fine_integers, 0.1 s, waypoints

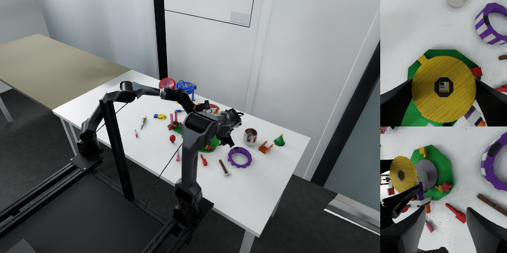R 350 -208 135, 22 40 -89, -17 -88 -44, 59. L 420 -84 99, 32 -37 -87, -75 -66 1, 87. Camera -458 -636 948, 63 45 -63, 59 -81 1
34996,-20802,13480,-26754,2956,-2553,5897,41998,-8447,9945,26015,-11695,6689,8747

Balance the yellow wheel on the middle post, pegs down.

35060,-20734,13559,-26728,2935,-2593,5894,42099,-8349,9678,26073,-11620,6694,7480
